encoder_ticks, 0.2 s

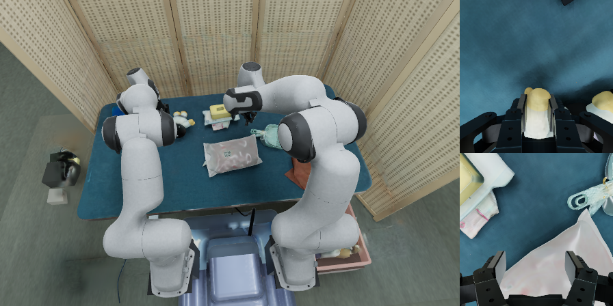R joints -3 19 19 -117 -1 137 2, 578 -69 157, 1 11 -99, -51 -86 -10, 60. L joints -1 50 14 -80 -25 117 -82, 678 329 42, -13 -22 -97, 87 -50 0, 20. Camera -171 0 1114, 51 -1 -86, -4 -100 -2
2016,2268,2270,722,2035,3609,2068,60,2041,2622,2206,1133,1763,3383,1120,20

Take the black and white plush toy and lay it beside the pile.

2026,2263,2231,708,2035,3614,2209,60,2041,2622,2206,1133,1763,3383,1120,0
